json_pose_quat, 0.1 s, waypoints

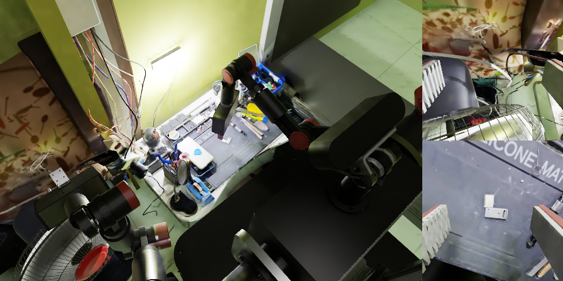R 466 -145 71, 2 1 -100, 47 -88 0, 58. L 458 380 346, 74 3 -67, 2 -100 -3, 70. Camera -14 318 1073, 40 -34 -85, -64 -77 0
{"right": {"position": [0.466, -0.145, 0.071], "rotation": [0.004, -0.970, -0.242, -0.009], "gripper": 0.058}, "left": {"position": [0.458, 0.380, 0.346], "rotation": [0.019, -0.915, -0.001, -0.404], "gripper": 0.070}}

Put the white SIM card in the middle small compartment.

{"right": {"position": [0.465, -0.146, 0.067], "rotation": [0.000, -0.972, -0.235, -0.005]}, "left": {"position": [0.459, 0.381, 0.346], "rotation": [0.018, -0.914, -0.001, -0.404]}}
